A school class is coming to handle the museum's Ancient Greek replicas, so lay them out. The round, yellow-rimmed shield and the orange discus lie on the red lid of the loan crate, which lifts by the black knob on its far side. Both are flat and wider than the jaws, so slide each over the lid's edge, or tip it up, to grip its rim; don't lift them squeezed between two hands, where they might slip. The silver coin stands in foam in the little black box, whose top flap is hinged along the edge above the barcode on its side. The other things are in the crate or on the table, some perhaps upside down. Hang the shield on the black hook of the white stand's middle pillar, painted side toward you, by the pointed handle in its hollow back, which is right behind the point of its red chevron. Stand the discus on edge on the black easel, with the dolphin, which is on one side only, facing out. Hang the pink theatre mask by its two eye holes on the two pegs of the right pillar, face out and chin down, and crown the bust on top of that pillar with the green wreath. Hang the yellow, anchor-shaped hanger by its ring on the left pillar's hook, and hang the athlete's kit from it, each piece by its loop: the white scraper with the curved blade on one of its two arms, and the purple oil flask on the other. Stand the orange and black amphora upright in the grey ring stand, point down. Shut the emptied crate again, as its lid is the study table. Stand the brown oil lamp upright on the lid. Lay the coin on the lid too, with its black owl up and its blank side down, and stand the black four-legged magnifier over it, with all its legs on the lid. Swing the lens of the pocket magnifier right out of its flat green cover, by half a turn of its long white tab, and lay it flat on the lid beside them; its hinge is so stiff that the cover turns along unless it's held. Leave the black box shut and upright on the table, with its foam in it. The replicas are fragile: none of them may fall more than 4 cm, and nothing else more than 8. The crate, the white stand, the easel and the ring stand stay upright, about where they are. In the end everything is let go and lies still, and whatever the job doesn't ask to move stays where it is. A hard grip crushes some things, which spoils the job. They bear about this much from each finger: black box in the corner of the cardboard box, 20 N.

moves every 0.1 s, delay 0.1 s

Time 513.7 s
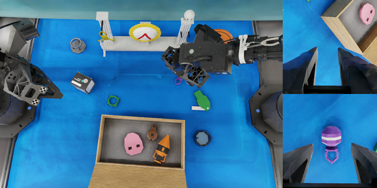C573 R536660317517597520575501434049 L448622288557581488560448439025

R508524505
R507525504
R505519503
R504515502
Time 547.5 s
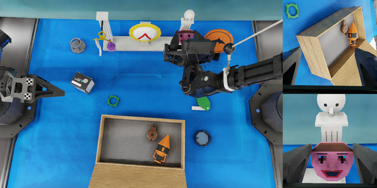C573 R537643348501515599600503498053 L448621289582556505555422471069

R500505500
R500504499
R499504499
R499504499
R499504499
R499504499
R499503499
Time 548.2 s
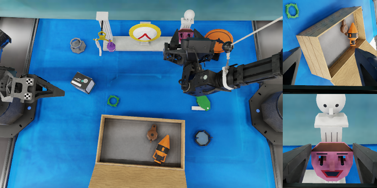C573 R537643349502515599600502498053 L448621289582556505555422471069

R499502499
hold
hold
R500501500500499500515
R500501500500499500515
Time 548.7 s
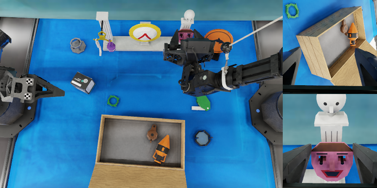C573 R537644349502515599600502498054 L448621289582556505555422471069

R500501499500499500512
hold
hold
hold
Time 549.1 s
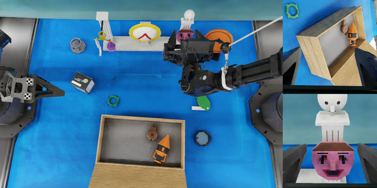C573 R536644349501515599600502499066 L448621289582556505555422471069

hold
hold
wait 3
R501498487 L510497495510508506481
R502496475 L519494490518515511481
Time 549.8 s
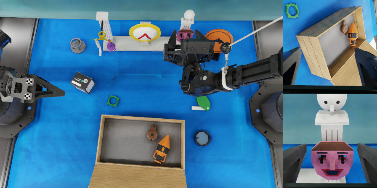C573 R537644348501515599600502499066 L449621289582557505556423469065

R501493467499497499500 L525494486524522515489
R501491465498494500500 L526496485526524516500
R504489469494484500500 L526497486526526516500
R506488472491475500500 L527497485525527516500
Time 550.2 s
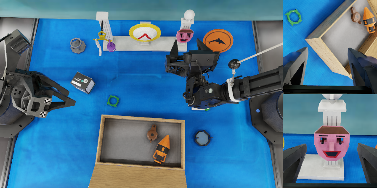C573 R537643338495517598600501505066 L457620284571570503554448434051

R507488473488469501500 L527496486524528514500
R508489472486467502500 L527496485522529513500
R509489470486466504500 L527495484521530513500
R510489469487466504500 L527495484520530513500
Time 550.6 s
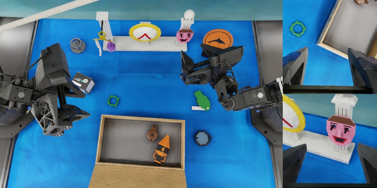C573 R540639328459530586591507540066 L467620279557582503530482406051

R512488465489465504500 L527497484519531512500
R514487463491465504500 L527497484517532512500
R515486458496464501500 L526499484516533512500
R516485456500464498500 L526500484515533512500
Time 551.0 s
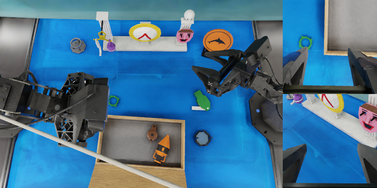C573 R544633315425536555564521574066 L478621273543590503489509401051

R514480455507465495500 L526501484513533511500
R512476457513466493500 L526501483512534511500
R512479457516468490500 L525502484511534511500
R512480459517470487500 L525503483509535511500
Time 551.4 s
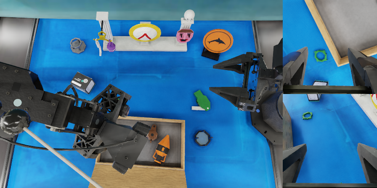C573 R549625298409536521527510596066 L488624267529596504445520419051

R511482466518474485500 L525505483508535510500
R510485472519476484500 L526506483507535510500
R505493483512485488500 L525506483505536510500
R501500494505494493500 L525506483504536510500
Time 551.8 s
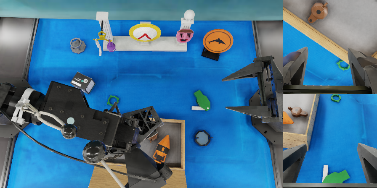C573 R553621286413549502495488599066 L498630262516599505411516457051

R497500499501499497500 L526506484503536509500
R496499500 L526505483502537508500
R496498499 L526505482500537507500
R496498499 L526506482499538506500
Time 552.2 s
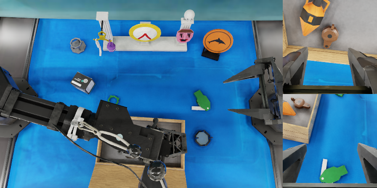C573 R554622286415553502492484598066 L508638256504600505400504505051

R495498498 L519516487498529504500
R495497498 L512524492498520502500
R496497499 L506511497498509499500
R497497500 L502493500498502497500
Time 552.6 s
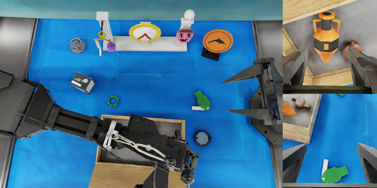C573 R554622285415553501492485599066 L514650253498600505408496539051

L500483501498500497500
L498483501
L497482501
L498482501
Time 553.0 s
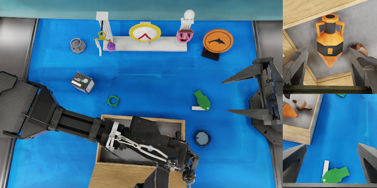C573 R553621285415553501492486599066 L515651252499600505408497540051

L498483500
L498483501
L499486501
L499492501
L499497501
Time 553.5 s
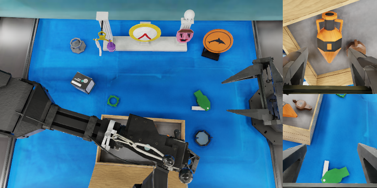C573 R553621285415553500492486599066 L515648252500600503408499540051

hold
hold
hold
L500511502500499501500
L498523503
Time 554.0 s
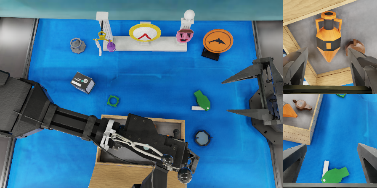C573 R553621285415553501492486599066 L514647252500600503408499540051

L498528503
L498528503
L499523502
L499518502
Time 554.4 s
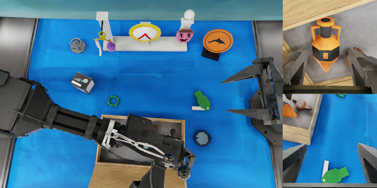C573 R553621285415553501492486599066 L514654253501600503408499540051

L499516501
L499516501
L501511500
L502507499500500501500
